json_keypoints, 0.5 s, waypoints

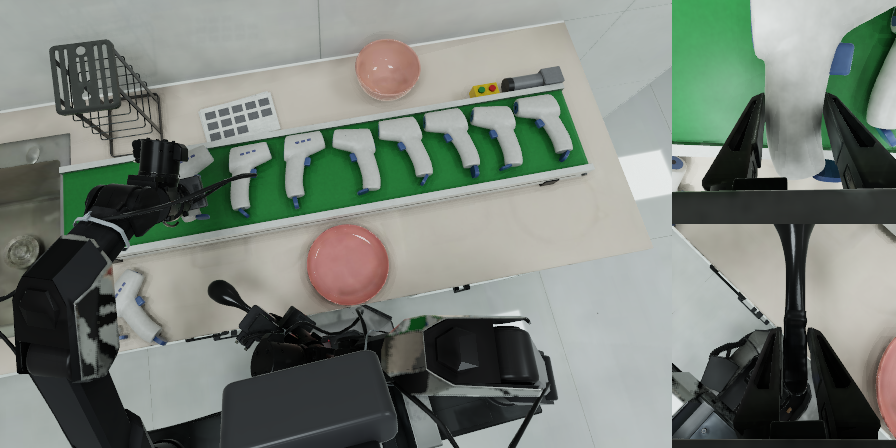R 182 82 114, 51 46 -73, 67 -74 -1, 15. L 453 194 110, 38 1 -92, 3 -100 1, 39. Camera 148 -30 855, 24 -6 -97, -22 -97 0
{"right": {"points": [121.6, 25.8, 200.9, 170.8, 94.4, 113.9, 193.9, 68.8, 113.6]}, "left": {"points": [406.7, 193.6, 220.4, 453.4, 164.7, 109.7, 451.8, 223.9, 109.4]}}

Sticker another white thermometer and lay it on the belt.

{"right": {"points": [118.6, 25.1, 201.3, 170.9, 88.6, 113.4, 184.6, 74.0, 113.2]}, "left": {"points": [418.8, 197.4, 175.2, 466.7, 185.1, 65.4, 468.2, 205.0, 65.7]}}
